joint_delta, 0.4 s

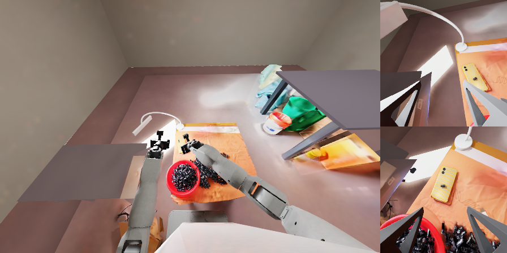R joints -26 -14 55 74 -47 -44 -18, 602 91 137, 47 33 -82, 52 -85 -4, 89. L joints -5 8 0 -98 -1 39 -1, 607 289 224, 81 9 -58, 1 -99 -15, 89. Torso joints -345. Base. Camera 160 60 938, 64 1 -77, 0 -100 0

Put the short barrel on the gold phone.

R499500500500500500500501 B500500500
